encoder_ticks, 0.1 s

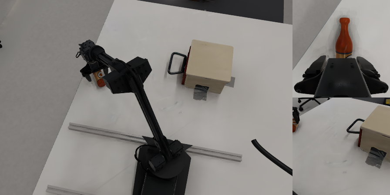R joints 50 36 -6 -2 60 12, 257 305 40, 0 -2 -100, 63 -78 1, 56. Camera -197 7 867, 44 11 -89, 24 -97 0
2618,2452,1984,2030,2731,2185,56

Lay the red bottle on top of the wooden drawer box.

2622,2477,2003,2026,2673,2205,56
